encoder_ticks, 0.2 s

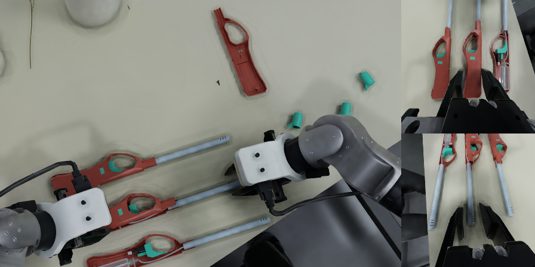R joints -12 -49 10 -14 12 22 61, 226 -116 10, 20 73 -66, 97 -26 0, 24. L joints -70 55 -63 13 -25 10 -66, 281 68 29, -12 -57 -82, -97 23 -1, 29. Camera 157 -11 827, 19 -12 -97, -54 -84 0
1911,1485,2159,1884,2190,2300,2737,24,1251,2668,1328,2200,1762,2157,1292,29

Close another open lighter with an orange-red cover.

1911,1485,2160,1884,2190,2299,2737,2,1257,2660,1324,2206,1765,2150,1294,17
